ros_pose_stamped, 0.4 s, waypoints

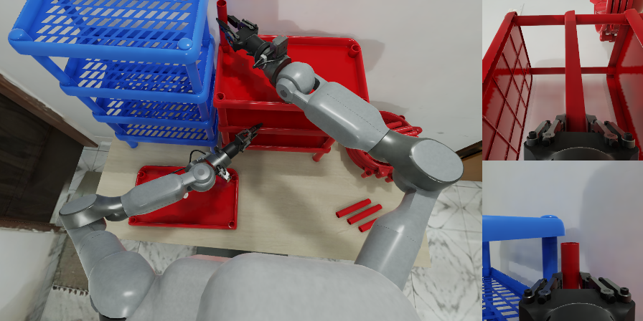R 743 131 562, 67 74 -1, 74 -67 0, 26. L 539 -16 295, 74 -67 -3, -2 2 -100, 29. Camera 121 11 1079, 33 3 -94, 10 -99 0
right_pose: {position: {x: 0.7427, y: 0.1314, z: 0.5618}, orientation: {x: -0.649, y: -0.287, z: -0.644, w: 0.285}}
right_gripper: {position: 0.0261}
left_pose: {position: {x: 0.5389, y: -0.0160, z: 0.2951}, orientation: {x: -0.291, y: 0.656, z: -0.635, w: 0.286}}
left_gripper: {position: 0.0287}

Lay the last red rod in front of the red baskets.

right_pose: {position: {x: 0.7425, y: 0.1319, z: 0.6021}, orientation: {x: -0.648, y: -0.286, z: -0.646, w: 0.286}}
right_gripper: {position: 0.0000}
left_pose: {position: {x: 0.5380, y: -0.0129, z: 0.2816}, orientation: {x: -0.296, y: 0.665, z: -0.625, w: 0.281}}
left_gripper: {position: 0.0000}
